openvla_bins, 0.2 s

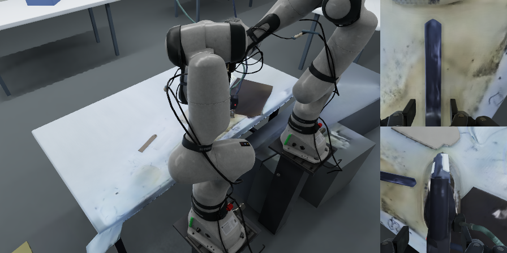R 187 -200 1369, 1 73 68, 12 -68 73, 68. L 101 10 1343, 1 72 69, 94 22 -24, 47. Camera 950, 0 -74 -68

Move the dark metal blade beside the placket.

128 128 128 128 128 128 194 128 128 128 128 128 128 136
